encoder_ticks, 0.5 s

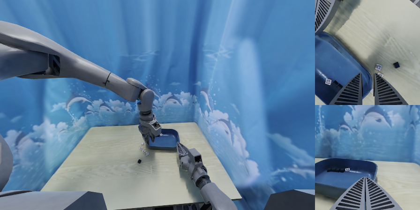R joints -123 -3 -9 -130 -6 -3 4, 270 -110 62, 94 22 -26, 23 -97 0, 0. L joints -47 35 130 -122 -23 24 -53, 265 76 96, 2 -3 -100, -66 75 -4, 28. Base. Camera -120 24 602, 86 1 -51, 0 -100 -1
651,2009,1951,563,1981,2016,2098,0,1518,2446,3522,655,1781,2326,1439,28,0,0,2048

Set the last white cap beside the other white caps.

651,2009,1951,563,1981,2016,2098,0,1589,2421,3424,705,1652,2539,1493,29,0,0,2048
